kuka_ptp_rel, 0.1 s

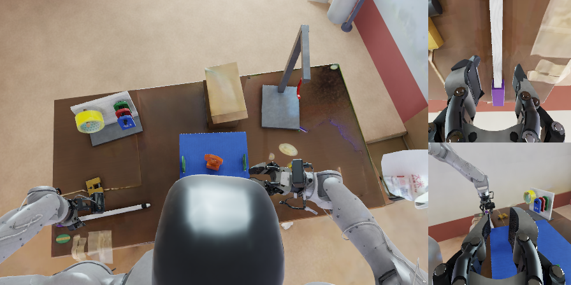R joints -59 -28 43 -102 -42 -57 -29, 332 -94 318, 2 97 24, 100 0 -9, 24. L joints 157 -10 -123 -109 64 -39 -27, 196 462 36, 3 -8 -100, -95 -31 0, 41. Camera 74 -3 1224, 35 2 -93, 10 -99 1

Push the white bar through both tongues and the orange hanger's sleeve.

R: GRIP(24.8)
L: PTP_REL {A1 0.03, A2 0.84, A3 0.79, A4 0.42, A5 -0.11, A6 0.80, A7 0.56}
L: GRIP(40.4)
